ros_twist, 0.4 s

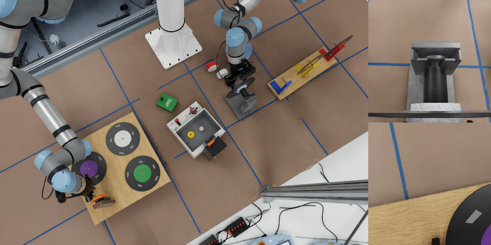R 544 -751 114, 3 0 -100, -97 22 -3, 0. L 458 138 150, 41 1 -91, 2 -100 0, 76. Camera 787 -377 1445, -22 13 -97, 50 86 0

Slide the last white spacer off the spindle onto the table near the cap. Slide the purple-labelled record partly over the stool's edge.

right_twist: {linear: {x: -0.054, y: 0.012, z: 0.002}, angular: {x: 0.00, y: 0.00, z: 0.00}}
right_gripper: {position: 0.000}
left_twist: {linear: {x: 0.000, y: -0.001, z: 0.000}, angular: {x: 0.00, y: 0.00, z: 0.00}}
left_gripper: {position: 0.024}
